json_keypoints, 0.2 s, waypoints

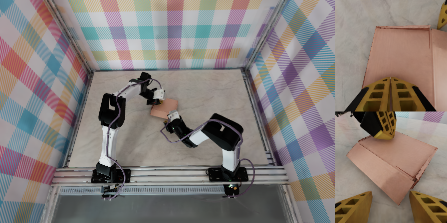R 318 -14 34, 79 36 -49, 43 -90 3, 52. L 438 45 54, 1 -65 -76, -98 14 -14, 0. Camera -162 0 963, 50 0 -86, -1 -100 -1
{"right": {"points": [223.1, -57.5, 92.0, 303.0, 18.3, 32.3, 334.0, -46.7, 34.7]}, "left": {"points": [436.3, 122.7, 145.6, 428.2, 46.5, 52.7, 447.8, 43.6, 55.5]}}

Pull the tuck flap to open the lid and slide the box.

{"right": {"points": [213.7, -62.0, 101.7, 291.4, 7.5, 32.5, 325.1, -53.8, 45.4]}}
